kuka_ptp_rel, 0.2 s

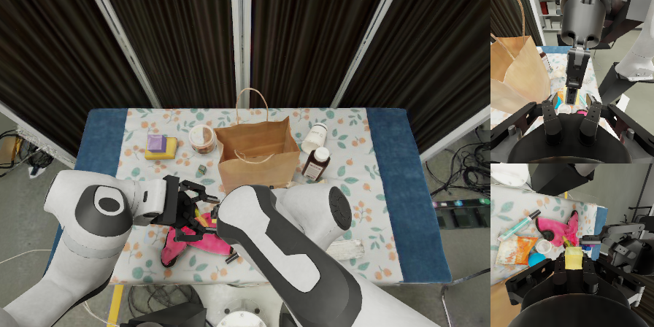R joints 39 -13 -2 -155 76 151 103, 342 72 202, 7 65 -76, -8 76 65, 29. L joints -5 -25 3 -165 -65 125 85, 338 94 214, 8 -76 -64, -99 -10 0, 60. Camera 201 -14 879, 39 6 -92, 10 -99 -2

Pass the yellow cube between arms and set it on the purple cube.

R: GRIP(19.2)
L: PTP_REL {A1 -1.61, A2 2.15, A3 -1.09, A4 0.22, A5 -3.38, A6 1.81, A7 1.71}
L: GRIP(56.7)
